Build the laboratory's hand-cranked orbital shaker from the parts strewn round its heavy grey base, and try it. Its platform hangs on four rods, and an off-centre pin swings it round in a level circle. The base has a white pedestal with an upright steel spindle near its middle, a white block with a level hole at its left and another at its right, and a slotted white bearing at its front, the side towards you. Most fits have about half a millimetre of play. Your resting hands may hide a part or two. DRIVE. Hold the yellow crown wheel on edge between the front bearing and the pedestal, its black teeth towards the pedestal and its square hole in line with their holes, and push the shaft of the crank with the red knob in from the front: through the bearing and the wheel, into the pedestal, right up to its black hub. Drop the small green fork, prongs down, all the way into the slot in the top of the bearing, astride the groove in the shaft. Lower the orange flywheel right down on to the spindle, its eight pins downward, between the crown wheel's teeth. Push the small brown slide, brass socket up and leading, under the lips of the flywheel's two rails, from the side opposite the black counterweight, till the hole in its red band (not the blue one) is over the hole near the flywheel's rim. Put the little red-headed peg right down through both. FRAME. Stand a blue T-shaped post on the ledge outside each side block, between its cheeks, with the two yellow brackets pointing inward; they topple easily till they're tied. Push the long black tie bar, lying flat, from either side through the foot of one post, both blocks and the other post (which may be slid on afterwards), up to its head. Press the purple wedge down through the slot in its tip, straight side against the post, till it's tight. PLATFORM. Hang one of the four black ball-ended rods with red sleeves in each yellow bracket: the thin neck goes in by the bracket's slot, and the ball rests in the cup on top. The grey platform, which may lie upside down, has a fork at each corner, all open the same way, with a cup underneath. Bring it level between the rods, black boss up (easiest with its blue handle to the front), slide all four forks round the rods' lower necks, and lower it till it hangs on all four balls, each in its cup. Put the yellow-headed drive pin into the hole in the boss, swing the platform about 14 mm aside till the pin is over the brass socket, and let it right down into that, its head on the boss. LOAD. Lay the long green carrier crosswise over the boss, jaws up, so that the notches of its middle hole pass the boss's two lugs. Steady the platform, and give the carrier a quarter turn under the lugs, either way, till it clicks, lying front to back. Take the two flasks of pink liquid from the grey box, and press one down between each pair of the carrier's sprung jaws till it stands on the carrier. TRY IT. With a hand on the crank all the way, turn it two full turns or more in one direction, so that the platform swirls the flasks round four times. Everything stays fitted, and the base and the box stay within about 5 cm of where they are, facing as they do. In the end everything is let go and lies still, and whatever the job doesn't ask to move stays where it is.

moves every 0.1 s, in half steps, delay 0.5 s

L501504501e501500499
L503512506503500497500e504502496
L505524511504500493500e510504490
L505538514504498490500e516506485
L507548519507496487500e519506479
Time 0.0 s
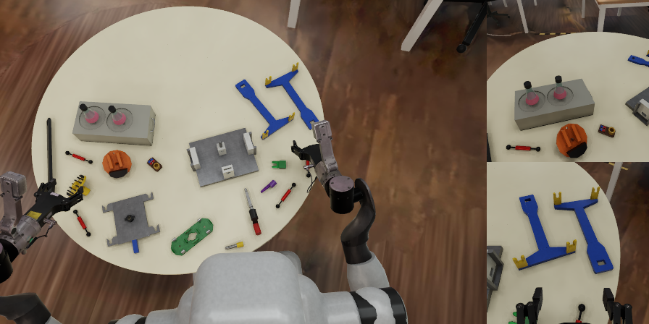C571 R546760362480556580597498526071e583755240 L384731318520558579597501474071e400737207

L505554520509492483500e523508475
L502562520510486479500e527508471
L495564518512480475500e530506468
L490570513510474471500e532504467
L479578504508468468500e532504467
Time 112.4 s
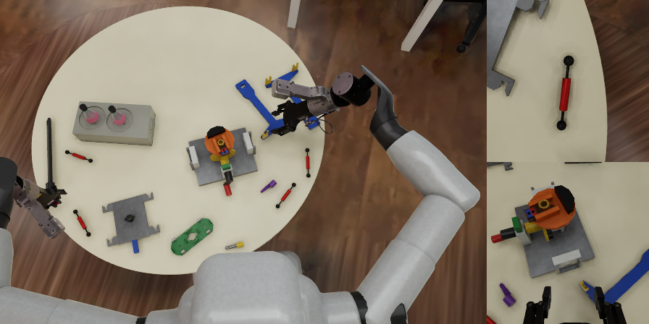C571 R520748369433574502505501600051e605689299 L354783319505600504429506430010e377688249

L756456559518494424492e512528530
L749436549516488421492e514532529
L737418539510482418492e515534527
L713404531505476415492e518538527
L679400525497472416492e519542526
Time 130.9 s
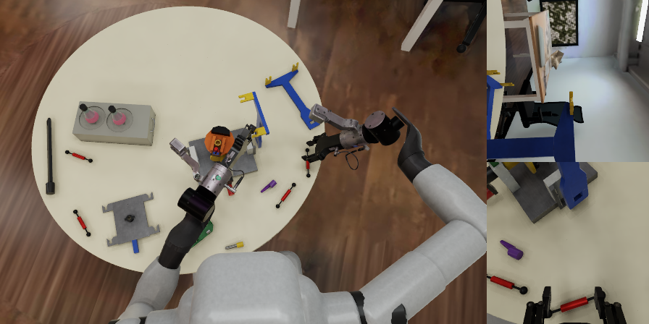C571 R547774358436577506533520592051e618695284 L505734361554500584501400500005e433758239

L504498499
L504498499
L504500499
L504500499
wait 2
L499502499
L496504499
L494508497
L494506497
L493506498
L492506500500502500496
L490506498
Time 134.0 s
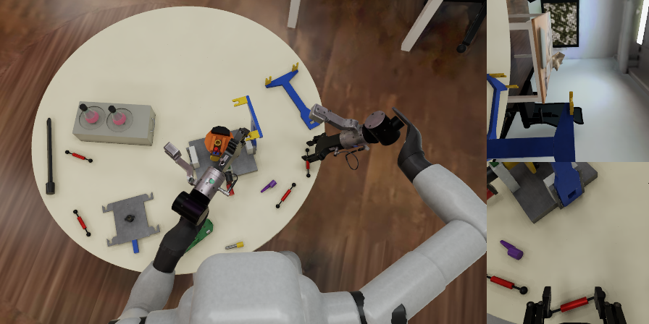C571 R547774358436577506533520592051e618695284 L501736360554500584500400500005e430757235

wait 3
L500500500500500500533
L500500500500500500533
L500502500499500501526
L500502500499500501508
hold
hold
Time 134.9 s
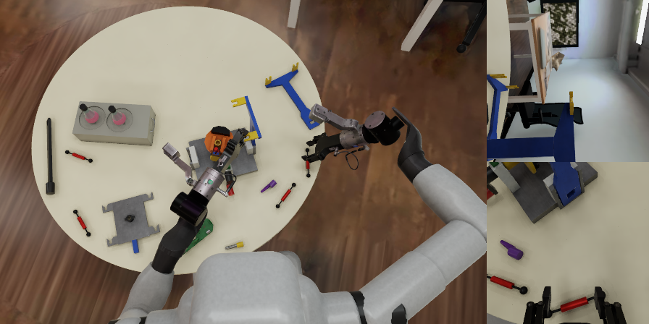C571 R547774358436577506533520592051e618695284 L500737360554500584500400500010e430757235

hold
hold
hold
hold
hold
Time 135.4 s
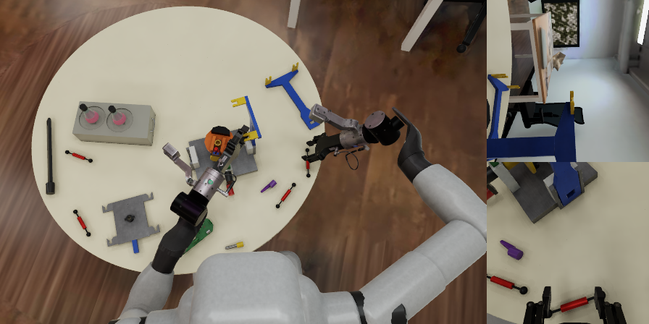C571 R547774358436577506533520592051e618695284 L500737360554501584500400501037e428757235

hold
L490498504504498504500e489496503
L464494515521492519500e459488509
L436484523543486539500e423472515
L420474518558486555500e396454522
L424462501569492564500e384438520
L437458480574500568500e386426518
L455470462568508568500e399422511
L471486458554512556500e422430506
L485498470532510536500e453454503
L495506489511504514500e482480501
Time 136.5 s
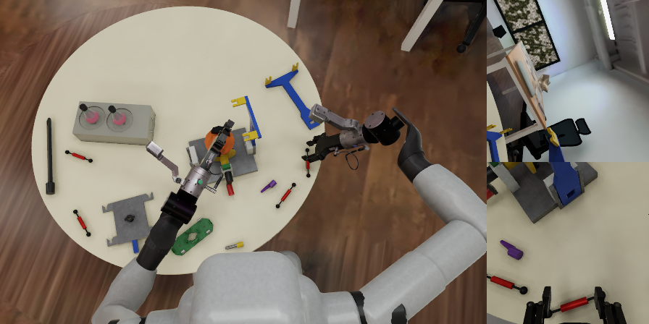C571 R547774358436577506533520592051e618695284 L486731363548485587530410468037e414750238

L500504497
L501504499
hold
hold
L499494499506500503500e497496503
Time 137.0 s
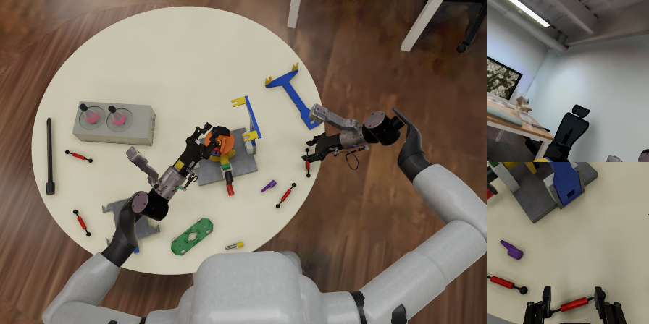C571 R547774358436577506533520592051e618695284 L478724355563472573558454432037e394736240

L492470497522502512500e488486511
L486440491545508524500e480470522
L482420481563512537500e470454532
L482418464577516551500e464438535
L478434449586520564500e461426532
L467468440589524575500e461418526
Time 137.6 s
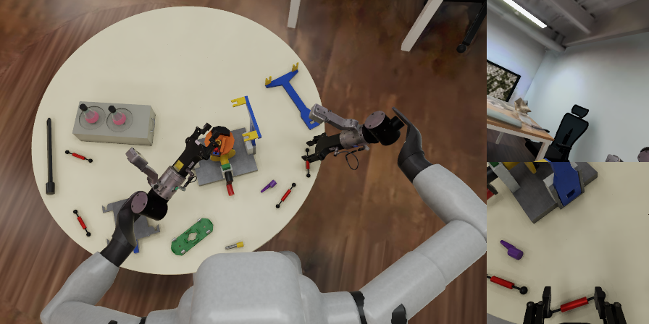C571 R547774358436577506533520592051e618695284 L478723355564470571558459430037e393734241

L447508442586526587500e463414516
L417540454577524595500e467414504
L380562471569520598500e470418492
L349568487557514597500e475426483
L333562499545506590500e481438477
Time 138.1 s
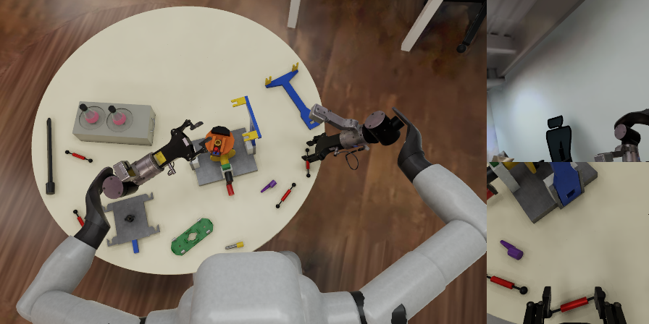C571 R547774358436577506533520592051e618695284 L474706342590471531542544421037e385719247

L337544504534502576500e485452476
L364528506521500557500e492466480
L414514505512498533500e495480489
L465504504505498511500e497492494
L492502500
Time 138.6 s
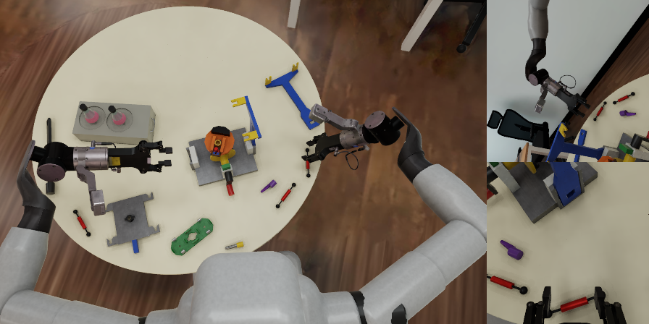C571 R547774358436577506533520592051e618695284 L444722333590542514466585460037e378701247

hold
hold
hold
hold
hold
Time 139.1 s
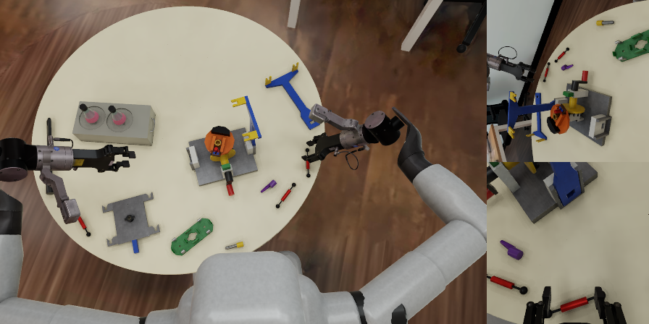C571 R547774358436577506533520592051e618696284 L425726334576562520445577469037e376695243

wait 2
R496502510503502500500e497504503
R482506536513506504500e491518508
R462512570524510510500e483536514
R450518595532518516500e474556516
R448520611535528522500e467572512
R460524614535538525500e465586504
R484528610532548528500e462592492
R512536594528554529500e462594481
R545546573521556527500e465588472
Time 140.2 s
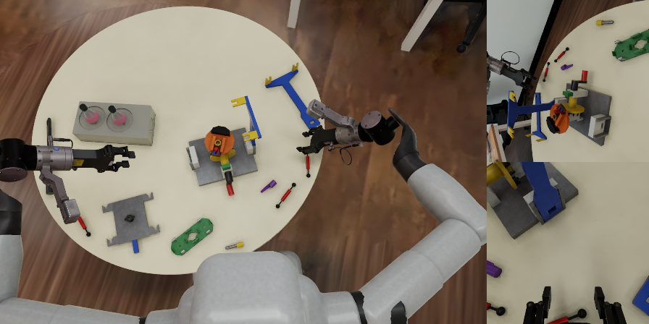C571 R543775369433572520538510592051e616700285 L425726334575563520444577469037e376695243

R563554548511552523500e468576467
R565552527505544517500e477558470
R544536511504528510500e485534478
R517518500501510504500e493514490
R503504500
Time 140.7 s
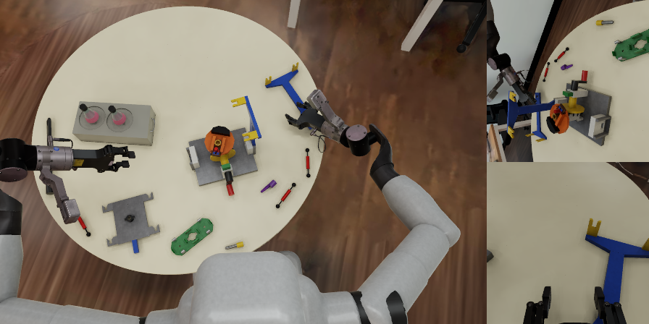C571 R541780399440541569574496567051e607721284 L425726334575563520444577469037e376695243

R500500500
hold
hold
R493506513e486504511
R479516539e454512533
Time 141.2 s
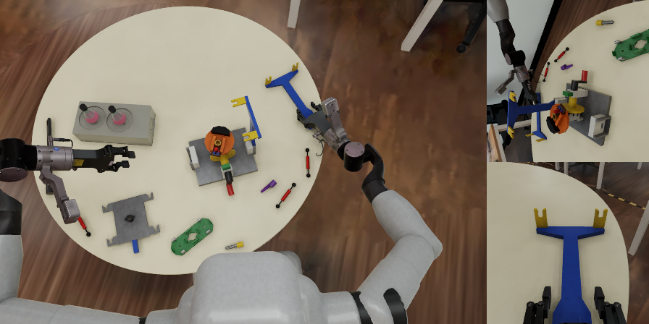C571 R551787403453534582587500550051e603731280 L425726334575563520444577469037e376695243

R465520559e428514552
R464512552e435508545
R481502526e467500523
R496500507
hold
hold
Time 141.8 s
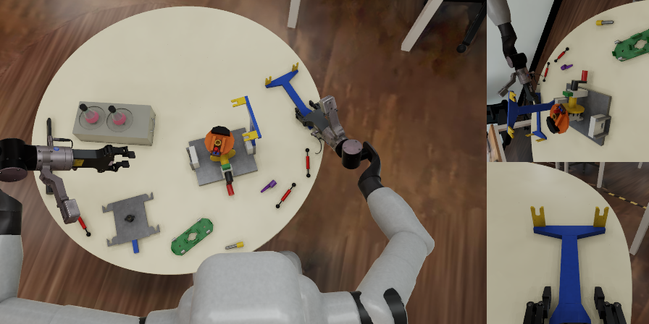C571 R549790407453535581587501550051e599732283 L425726334575563520444577469037e376695243

hold
R500500500499500499460
R501500501500500500460
R500500500500500500460
R500500500500500500476
R499500501500500500476
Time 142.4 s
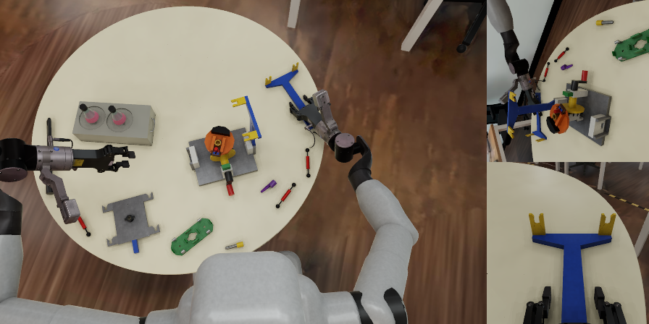C571 R545791412453534582587501550051e591733288 L425726334575563520444577469037e376695243

R499500501500500500476
R499452501
R500404500
R501418501
R500464503
